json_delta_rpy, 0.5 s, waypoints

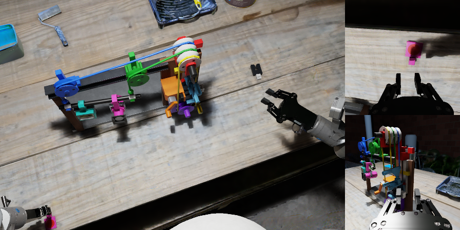R 396 -333 287, 73 66 17, 67 -74 0, 23. L 333 370 76, 13 -14 -98, -3 99 -14, 24. Camera 119 34 1067, 37 -12 -92, -31 -95 0

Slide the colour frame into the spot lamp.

{"right": {"position": {"x": 0.1, "y": -0.1, "z": -0.1}, "grip": 0.35}, "left": {"position": {"x": 3.0, "y": 6.3, "z": -6.4}, "rotation": {"roll": 8.9, "pitch": -0.6, "yaw": -6.4}, "grip": 0.34}}
